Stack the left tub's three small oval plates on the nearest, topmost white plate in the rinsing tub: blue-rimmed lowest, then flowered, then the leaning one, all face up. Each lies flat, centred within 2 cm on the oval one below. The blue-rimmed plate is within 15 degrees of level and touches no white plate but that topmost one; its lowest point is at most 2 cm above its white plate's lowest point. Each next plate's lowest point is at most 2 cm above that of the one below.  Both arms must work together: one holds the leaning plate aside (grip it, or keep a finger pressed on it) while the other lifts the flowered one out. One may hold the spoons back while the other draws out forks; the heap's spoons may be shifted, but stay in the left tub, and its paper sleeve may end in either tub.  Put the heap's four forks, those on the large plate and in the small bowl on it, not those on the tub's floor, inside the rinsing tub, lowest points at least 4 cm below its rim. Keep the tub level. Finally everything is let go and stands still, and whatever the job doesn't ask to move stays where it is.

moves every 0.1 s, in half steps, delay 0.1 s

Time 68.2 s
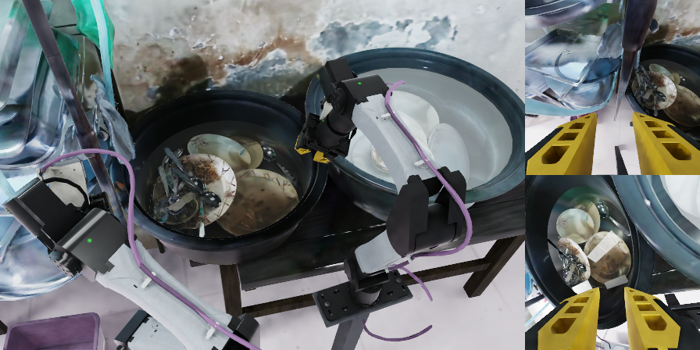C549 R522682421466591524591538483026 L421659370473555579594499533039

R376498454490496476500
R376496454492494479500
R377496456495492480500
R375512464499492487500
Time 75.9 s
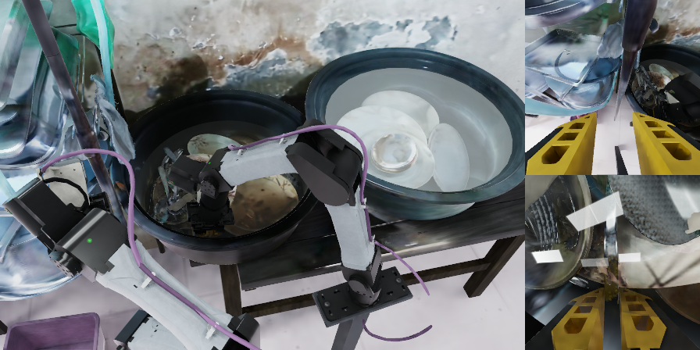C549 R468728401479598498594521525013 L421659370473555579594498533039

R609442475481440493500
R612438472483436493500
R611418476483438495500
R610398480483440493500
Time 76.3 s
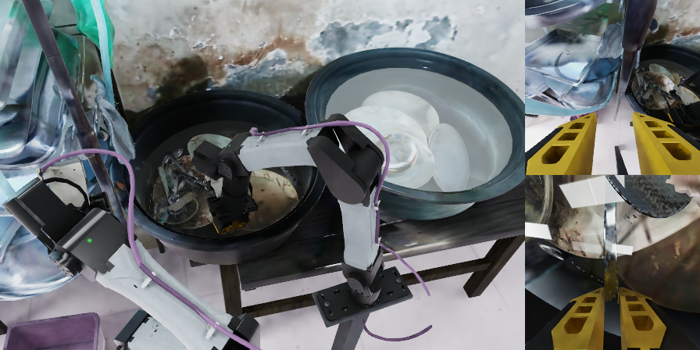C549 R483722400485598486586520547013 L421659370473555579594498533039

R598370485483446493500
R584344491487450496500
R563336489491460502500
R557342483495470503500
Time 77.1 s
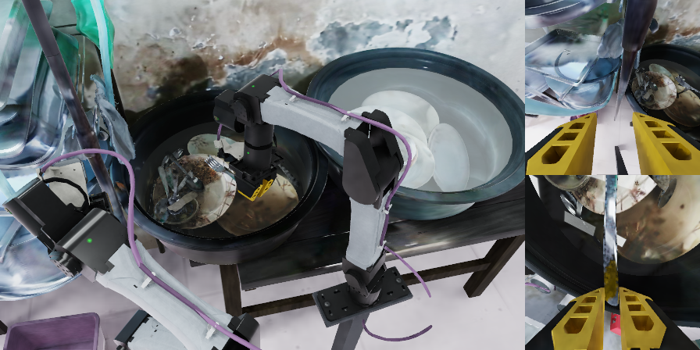C549 R495693401494597477569521569013 L421659370473555579594498533039

R523486484
R518506489
R515506490
R510496493502498507500
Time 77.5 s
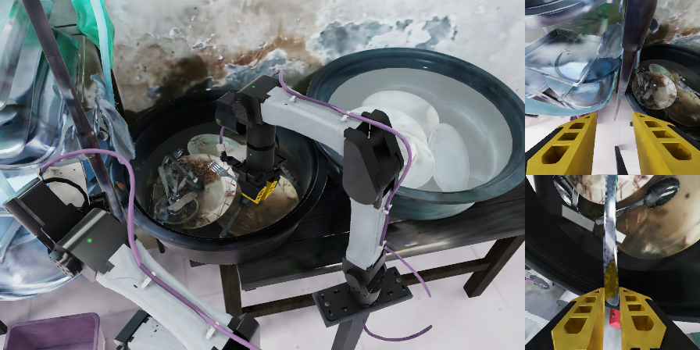C549 R498696399498597474570520569013 L421659370473555579594498533039

R504480499505498510500
R505478497504500509500
R507478496504500509500
R507476496502500507500
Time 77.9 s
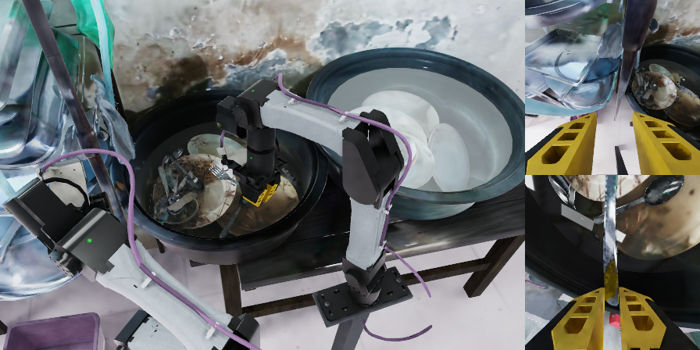C549 R497696400497597475569520569013 L421659370473555579594498533039

R508476494502498507500
R508476494502500507500
R508476494502500507500
R510476495502500507500
R509476496502500507500
R508476494502500507500
R508476494502498507500
R515466500505506510500
R521456506509514513500
R534438520514538517500
R546426530516560517500
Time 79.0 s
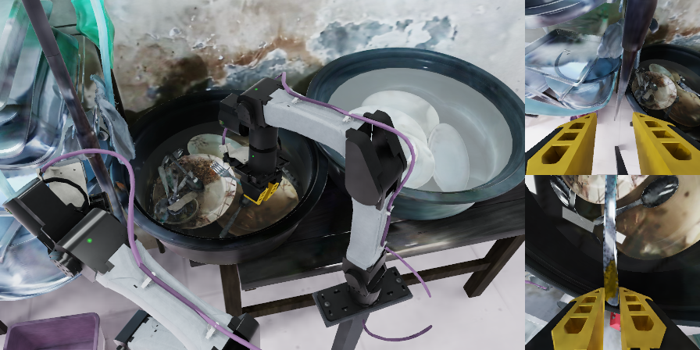C549 R499694401492597478572521566013 L421659370473555579594498533039

R551418540518576516500
R554416545518586516500
R557420554519590514500
R562420566519592512500
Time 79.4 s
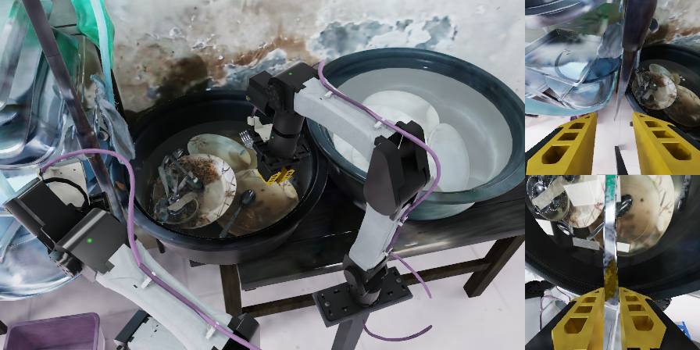C549 R507685409480597490591522534013 L421659370473555579594498533039

R569432586519592507500
R572446602515592504500
R580460621514588502500
R581474638512584501500
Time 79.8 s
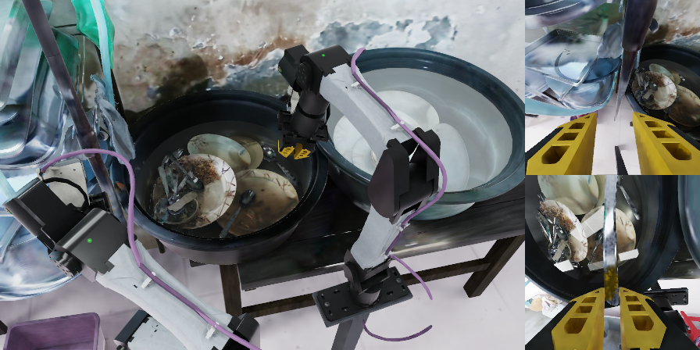C549 R518678424476597506597524490013 L421659370473555579594498533039

R583482651512582501500
R584482657516582501500
R585476660520580502500
R587472660525580501500
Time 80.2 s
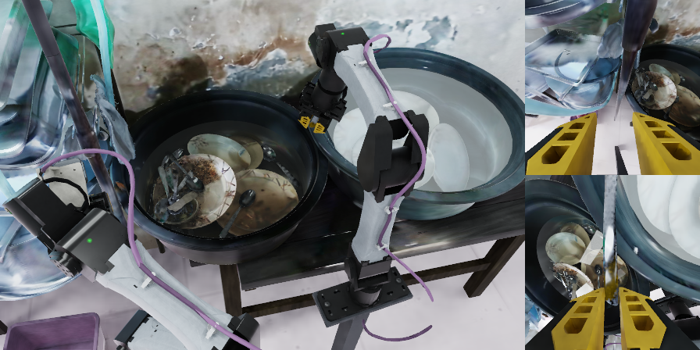C549 R531679447482597516584524452013 L421659370473555579594498533039

R588478657525580501500
R590484651523580500500
R587520623518572501500
R584554597515562500500
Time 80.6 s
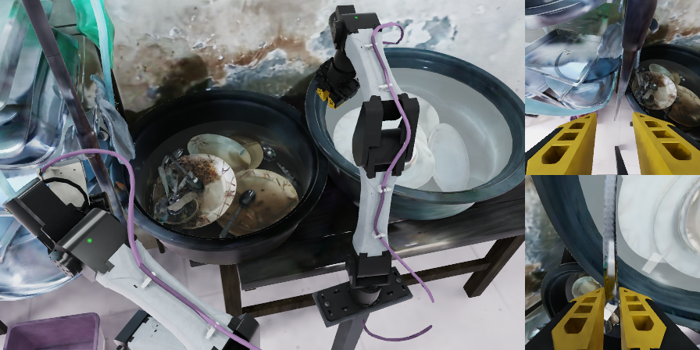C549 R544681470489595528560529425013 L421659370473555579594498533039

R576572562515548498500
R568578547518536497500
R553576540518524497500
R542556543522518496500
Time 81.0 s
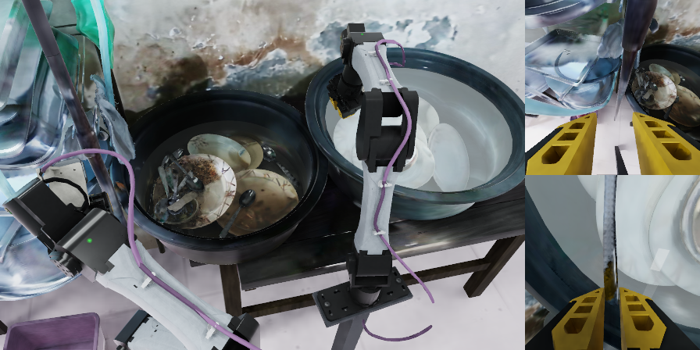C549 R553701473494597525545525414013 L421659370473555579594498533039

R530538546524512497500
R521538542520508495500
R519524535516506494500
R519514528514506496500
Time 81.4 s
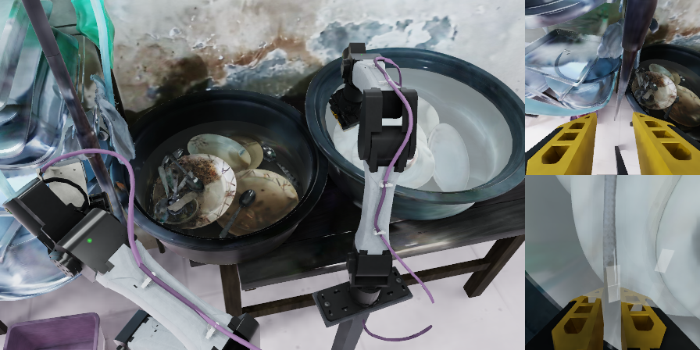C549 R554710476495595530542530414013 L421659370473555579594498533039

R518504524512506495500
R518500518508506494500
R518498516507506496514
R518500511506506495513
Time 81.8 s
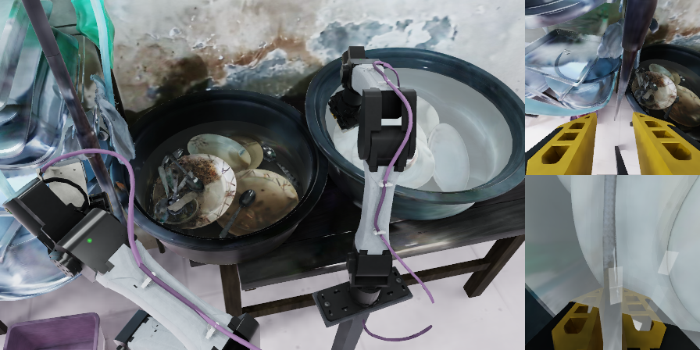C549 R554711478495594533542532415017 L421659370473555579594498533039

R518496509506506495508
R517492507504506495500
R518476503504506495500
R517462499504504495500
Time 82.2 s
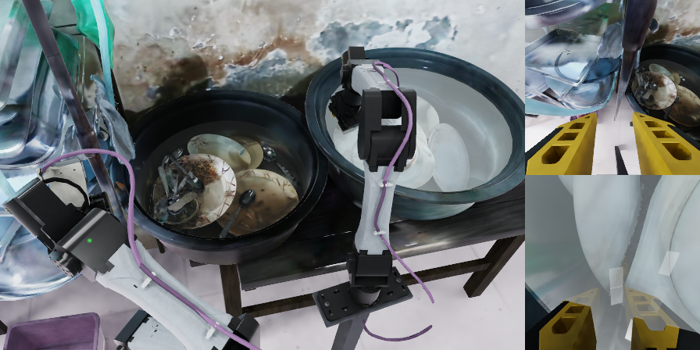C549 R554711478495594533542532415025 L421659370473555579594498533039

R511426491504504495500
R504390485504504495500
R481358472506504495500
R464344452506504495500
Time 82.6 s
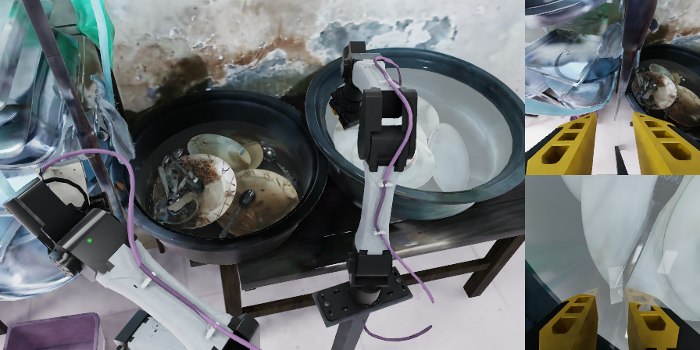C549 R554704479495594533541532415025 L421659370473555579594498533039

R450350436506502495500
R450360427504504495500
R474394440502506494500
R493422452501508496500
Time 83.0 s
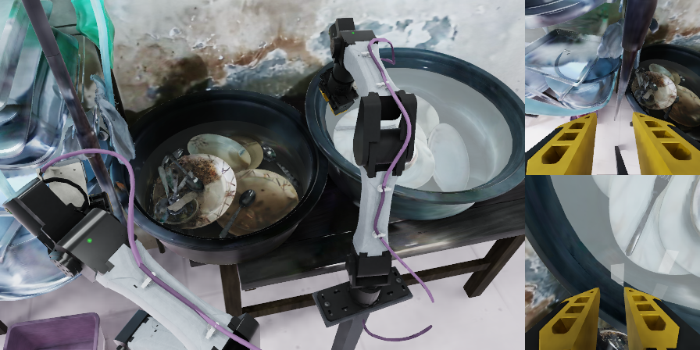C549 R543687472494594534544533416025 L421659370473555579594498533039

R510448465501508496500
R514456475504508495500
R513452483507506496500
R512452487510504495500
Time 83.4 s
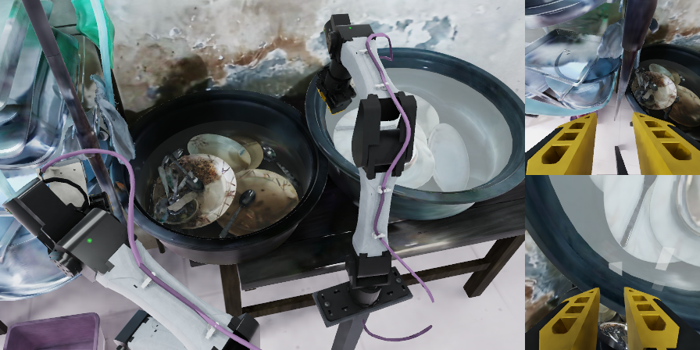C549 R543686469495595531542530414025 L421659370473555579594498533039

R512450489510504495500
R511450491511504497500
R509450490511504497500
R509450490511504497500
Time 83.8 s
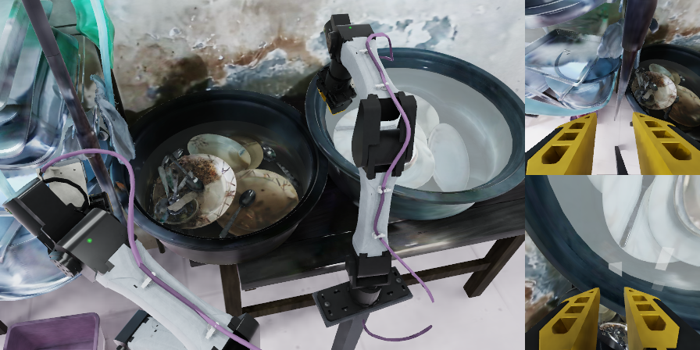C549 R543686469496595531541530414025 L421659370473555579594498533039

R509450490511502497500
R509450490511502497500
R509450490511502497500
R509450490511502497500
R509450490511502497500
R500500500500500500500
R500500500
R500506500
R500508500
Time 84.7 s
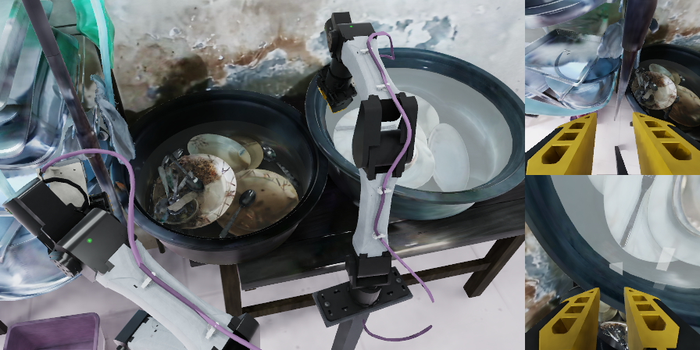C549 R543685469496595532541531414026 L421659370473555579594498533039

R500506500
R500502500500500500500
R500500500
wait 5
R490500491
R480498484499496502500
R442496464500488506500
R409496447499482510500
R378494425499474512500
R362492416498472514500
